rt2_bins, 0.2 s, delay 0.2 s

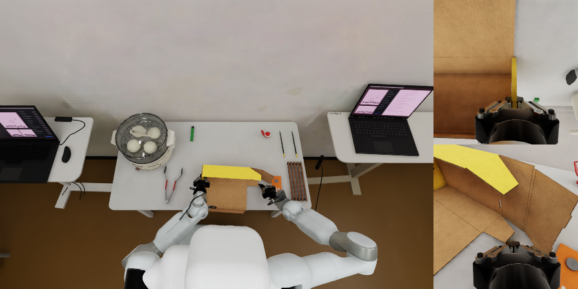R 467 -261 10, 61 44 -66, 59 -81 1, 0. L 507 76 73, 82 -3 -57, 4 100 -1, 9. Camera 58 -16 1413, 43 1 -90, 3 -100 0

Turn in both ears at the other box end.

0 127 140 145 132 120 111 255 128 128 128 128 128 127 255
